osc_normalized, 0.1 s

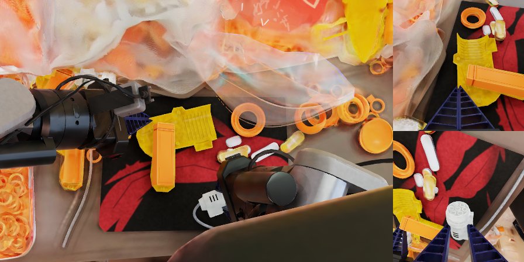R 185 -31 57, 17 19 -97, -98 -10 -19, 29. L 345 60 24, -1 -69 -72, -100 1 0, 2. Camera 154 20 915, 17 -4 -98, -24 -97 0

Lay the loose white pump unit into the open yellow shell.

[0.012, -0.004, 0.002, 0.000, 0.000, 0.000, 1.00, 0.000, 0.000, 0.000, 0.000, 0.000, 0.000, 1.00]
